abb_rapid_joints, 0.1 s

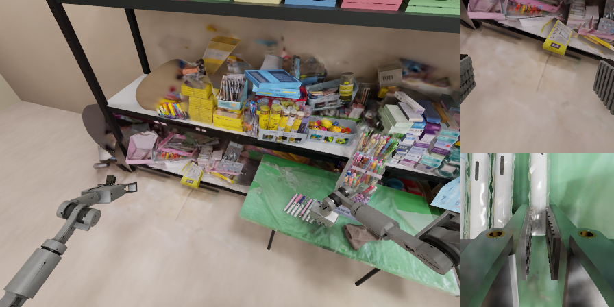R joints -69 89 76 -48 4 51 66, 554 -398 19, 29 -23 -93, -62 -79 0, 10. L joints 74 103 -95 -80 8 43 -19, 613 443 230, 75 0 -66, 1 -100 2, 81. Torso joints 103. Base. Camera 60 0 957, 71 1 -71, 0 -100 -1
T_ROB_R: MoveAbsJ [-68.6,88.5,75.6,-47.5,3.9,50.9,66.4], vmax, fine, tool0;
T_ROB_R: g_MoveTo 10.2;
T_ROB_L: MoveAbsJ [74.1,103.2,-95.0,-79.6,8.4,43.1,-18.7], vmax, fine, tool0;
T_ROB_L: g_MoveTo 80.6;
Set_torso [103.0];
Set_base [0.0,0.0,0.0];

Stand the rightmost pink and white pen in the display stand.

T_ROB_R: MoveAbsJ [-69.4,87.9,75.4,-51.1,4.5,53.4,66.6], vmax, fine, tool0;
T_ROB_R: g_MoveTo 1.7;
